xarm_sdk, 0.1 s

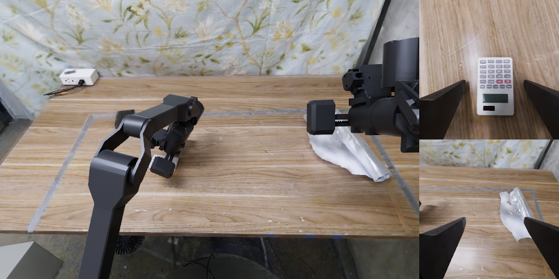R 350 -242 284, 76 2 -65, 3 -100 1, 86. L 445 183 17, 7 44 -90, 98 -17 -1, 86. Camera -39 17 635, 68 3 -73, 1 -100 -3
right.set_servo_cartesian([350.5, -242.3, 284.0, 179.4, -49.2, 2.0])
right.set_gripper_position(850)
left.set_servo_cartesian([445.4, 183.4, 17.1, -179.3, -26.1, 79.8])
left.set_gripper_position(848)

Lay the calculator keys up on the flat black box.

right.set_servo_cartesian([350.5, -242.0, 284.1, 179.4, -49.3, 2.1])
left.set_servo_cartesian([446.2, 184.0, 12.2, -179.4, -26.3, 79.7])
left.set_gripper_position(850)
